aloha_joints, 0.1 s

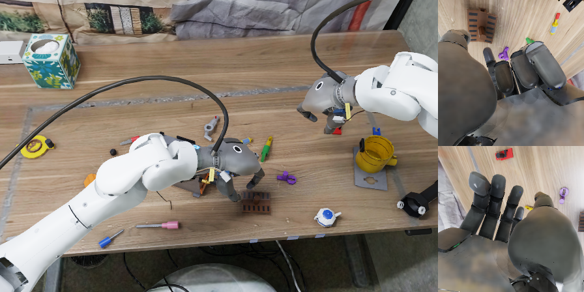R joints -37 -74 -16 -122 -33 20 57, 503 -274 210, -12 5 -99, 89 44 -9, 30, tips -72 143 235, -73 183 232, -92 134 186, -105 129 162, -107 127 139. L joints 30 33 51 -114 45 -9 -45, 396 -94 107, 0 2 -100, 72 -69 -1, 26, tips -71 143 219, -69 180 219, -36 153 135, -15 154 131, 1 157 123. Camera 23 -17 876, 55 -3 -84, -5 -100 0
[0.524, 0.568, 0.898, -1.997, 0.787, -0.149, -0.778, 0.27, -0.071, 0.143, 0.219, -0.069, 0.180, 0.219, -0.036, 0.153, 0.135, -0.015, 0.154, 0.131, 0.001, 0.157, 0.123, -0.653, -1.292, -0.276, -2.129, -0.578, 0.344, 0.997, 0.31, -0.072, 0.143, 0.235, -0.073, 0.183, 0.232, -0.092, 0.134, 0.186, -0.105, 0.129, 0.162, -0.107, 0.127, 0.139]

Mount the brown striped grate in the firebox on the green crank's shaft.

[0.598, 0.649, 0.801, -2.068, 0.707, -0.105, -0.774, 0.30, -0.070, 0.144, 0.219, -0.069, 0.179, 0.219, -0.036, 0.153, 0.135, -0.015, 0.154, 0.131, 0.001, 0.157, 0.123, -0.653, -1.292, -0.276, -2.129, -0.578, 0.344, 0.997, 0.34, -0.072, 0.143, 0.235, -0.074, 0.183, 0.232, -0.092, 0.134, 0.186, -0.105, 0.129, 0.162, -0.107, 0.127, 0.139]
